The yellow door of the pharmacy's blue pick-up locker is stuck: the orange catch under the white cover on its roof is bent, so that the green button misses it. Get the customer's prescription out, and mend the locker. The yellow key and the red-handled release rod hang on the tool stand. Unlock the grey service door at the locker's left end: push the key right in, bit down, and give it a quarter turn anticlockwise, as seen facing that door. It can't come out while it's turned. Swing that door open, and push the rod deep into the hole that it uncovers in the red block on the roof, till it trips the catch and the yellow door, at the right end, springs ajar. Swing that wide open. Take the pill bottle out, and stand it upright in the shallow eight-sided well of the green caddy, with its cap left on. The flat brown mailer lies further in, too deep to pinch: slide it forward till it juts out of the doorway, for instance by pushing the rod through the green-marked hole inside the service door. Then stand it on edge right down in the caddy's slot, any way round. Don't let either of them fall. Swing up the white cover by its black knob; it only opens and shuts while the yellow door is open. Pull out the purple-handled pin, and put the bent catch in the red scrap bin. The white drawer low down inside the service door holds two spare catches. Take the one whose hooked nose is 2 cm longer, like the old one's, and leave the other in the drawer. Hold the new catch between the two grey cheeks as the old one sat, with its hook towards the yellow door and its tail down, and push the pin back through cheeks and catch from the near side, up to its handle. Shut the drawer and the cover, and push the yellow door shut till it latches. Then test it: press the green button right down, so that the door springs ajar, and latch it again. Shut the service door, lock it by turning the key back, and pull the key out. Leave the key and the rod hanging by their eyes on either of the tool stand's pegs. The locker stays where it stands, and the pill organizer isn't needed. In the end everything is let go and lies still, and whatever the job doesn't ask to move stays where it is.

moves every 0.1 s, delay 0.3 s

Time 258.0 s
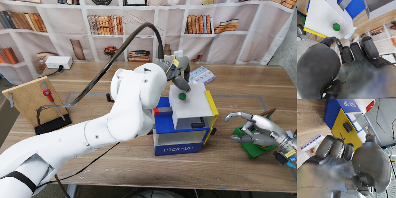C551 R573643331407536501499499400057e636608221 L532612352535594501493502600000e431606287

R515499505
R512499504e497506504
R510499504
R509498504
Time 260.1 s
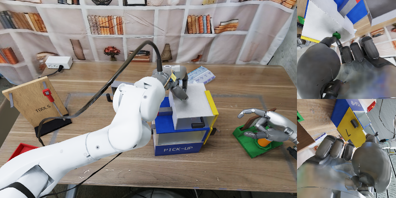C551 R584643334407536500500500400057e634611225 L532621352536593502492500600000e430613282

L499493499e504499503
L499481500
L500472501
L500468502
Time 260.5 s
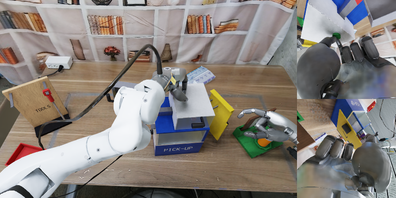C551 R584643334407536500500500400057e634611225 L532622351535594502493501600000e431613282

L501478502
L500489502
L500498501
hold
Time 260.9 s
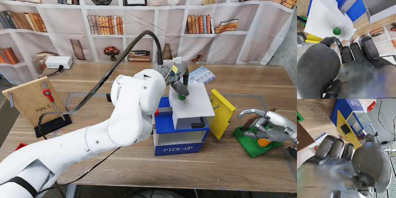C551 R584643334407536500500500400057e634611225 L532613352535594502492501600000e431609285

hold
R491500502500499500500 L486500506500498500536
R482500504500498499500 L473502512500496499536
R476501504500497499500 L464502516501495499523
R484499503 L476502510501497499500
